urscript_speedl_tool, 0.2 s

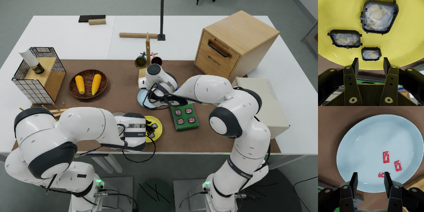R -22 963 694, 0 97 23, -76 -15 63, 47. L -28 1001 484, 54 76 36, -56 1 83, 48. Camera 1037, 1 85 53, 100 -2 0

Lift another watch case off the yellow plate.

speedl(in_tool([0.022, 0.034, 0.015, -0.04, -0.03, -0.25]), a=5) # right
rq_move(120) # right
speedl(in_tool([0.010, 0.001, 0.012, 0.00, 0.00, 0.00]), a=5) # left
rq_move(114) # left
